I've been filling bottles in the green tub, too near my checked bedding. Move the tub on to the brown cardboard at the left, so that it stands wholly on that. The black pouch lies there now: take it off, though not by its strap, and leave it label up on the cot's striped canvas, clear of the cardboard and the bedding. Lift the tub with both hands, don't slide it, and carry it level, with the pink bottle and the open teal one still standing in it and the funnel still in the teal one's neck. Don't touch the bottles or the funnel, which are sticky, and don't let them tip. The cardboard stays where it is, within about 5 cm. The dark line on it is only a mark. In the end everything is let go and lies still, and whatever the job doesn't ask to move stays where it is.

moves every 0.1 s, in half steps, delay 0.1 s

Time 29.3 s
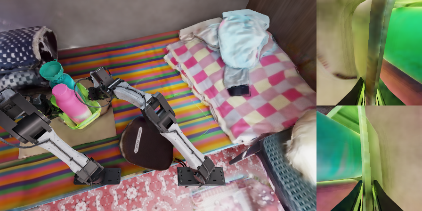C560 R416695373425565510558559556015 L387698352549580534558441556015

R502530506490506501490 L509522495503500491490
R501530502490504501490 L510520497503500491490
R498530501492502500490 L512520498503500489490
R498530499492502500490 L515518500503500489490
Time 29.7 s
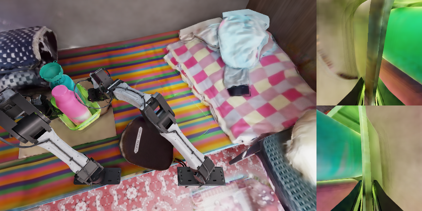C560 R415696372425566509558559556015 L386699351548582532559443557014

R497530497492500500490 L517516501505500488490
R498528499492500502524 L517514501505500488525
R498526501492502502524 L518512503506498486525
R500528500494502500518 L520512502506498486518
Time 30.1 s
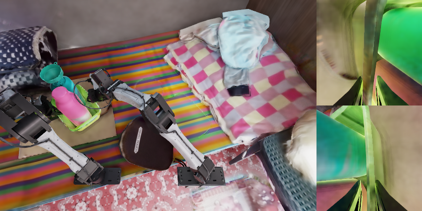C560 R415695372423564508557561555037 L386700351548582532559443557037

R501536496 L518514499505500488500
R501536496 L518516497503500489500
R501536496500498494500 L515516495499500490500
R501536496500498494500 L511514496498500492500
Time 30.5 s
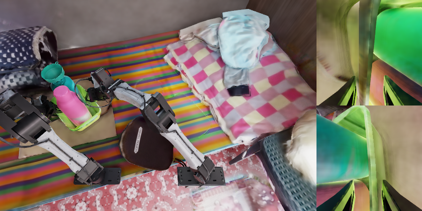C560 R415695372423563508557563553037 L387700351551579534557440556037

R501534498 L508508498
R501534498 L505504496
R501532498 L502500499
R502522499
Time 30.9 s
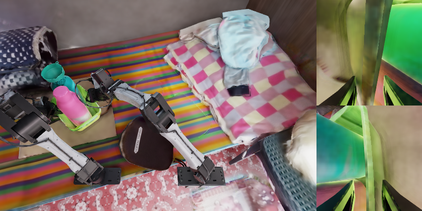C560 R415698372424565507558562553037 L388701351552578533556439556037

R501510502
hold
hold
hold
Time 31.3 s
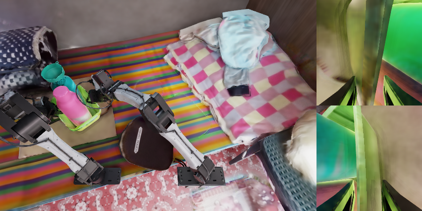C560 R415700372425565507558561553037 L388701351552578533556439556037

hold
hold
hold
R498494501
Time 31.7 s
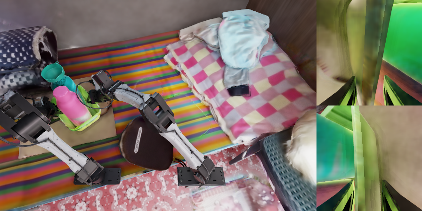C560 R416700372425566507559561553037 L388701351552578533556439556037

R498494501
R499494502
R502464499504500505510 L490492501501500502509
R503434497506500506510 L482484501502500501509
R503436495506500506500 L484484501503500503505
R525418494506500506508 L475472493503500503507
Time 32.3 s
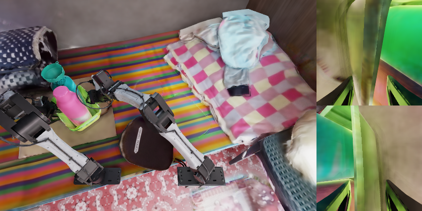C560 R416700372425566507559561553047 L387700352552578534556439556045

R549402496507502508508 L470460484501500502507
R560386486506502506509 L458454477504500505510
R567378486507504504505 L454458474507502508508
R569382481507506502500 L457462469507504510500
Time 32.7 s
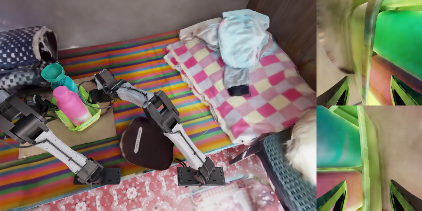C560 R423692369426567508560560552059 L382693349552578535555438556058

R550412485505504503500 L470476478505504509500
R549424477504508499500 L473482481505504509500
R557434468503510495500 L475482480505504509500
R569428460503514491500 L470478476505504509500
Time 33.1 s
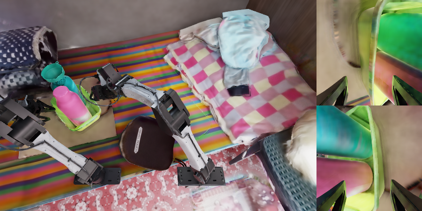C560 R431683365429570510564558551059 L378690346550579537557438554059

R549422470506512498500 L475482480505502509500
R547424463506514498500 L481488485504502507500
R551442447504516493500 L488490489504502505500
R558452428500518487500 L486488490502502506500
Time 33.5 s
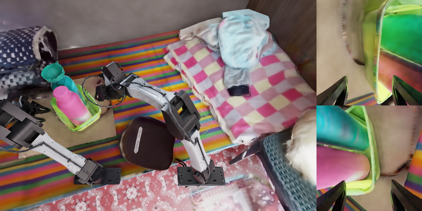C560 R440676360434573515570553548059 L375688343548579539558439553059

R543452443502516493500 L489488491502502506500
R544454445502518493500 L492490494
R553464442503522489500 L494494495
R560472429502524485500 L496492495
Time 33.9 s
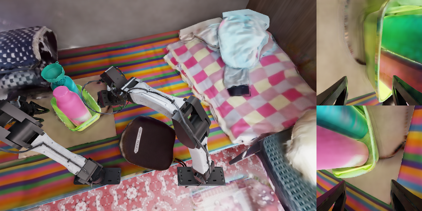C560 R446672350441578518576548543059 L374688343547579539559439553059

R544470447502518493500 L496494495
R546470451504520493500 L496494495
R552476444503524489500 L494494495
R560480429502526485500 L497494497
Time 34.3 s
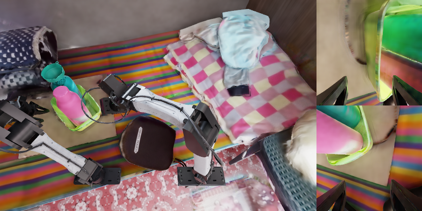C560 R453671340450584522583540538059 L373688342547579539560439552059

R542474447502520493500 L498494499
R544478453505522494500 L500496500
R550486445503526491500
R559492428502526487500
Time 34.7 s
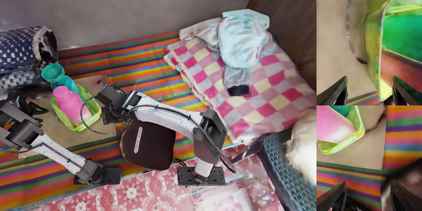C560 R457670331457587525588534533059 L373687342547580538560440552059

R543484449504522493500
R544486453505524494500
R547492448505526490500
R552498432505528488500
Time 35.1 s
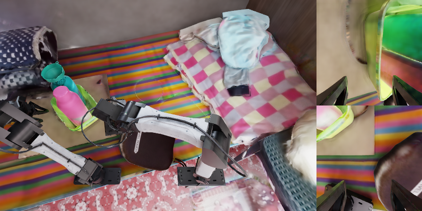C560 R464671319470591528594524525059 L373687342547580538560440552059

R540492452505524496500
R540496454505526496500
R547500448506528494500
R549506433506528492500
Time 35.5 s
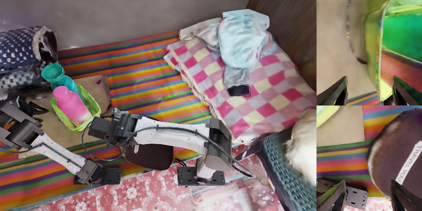C560 R469672309478593530597516519059 L373687342547580538560440552059

R538500453506524498500
R537508455506526498500
R541518450506526494500
R543526437505526490500
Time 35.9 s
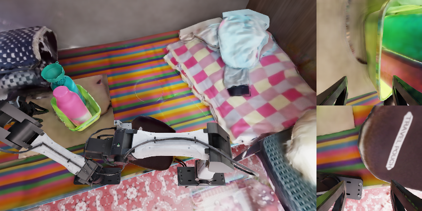C560 R474674297487593533599509512059 L373687342547580538560440552059

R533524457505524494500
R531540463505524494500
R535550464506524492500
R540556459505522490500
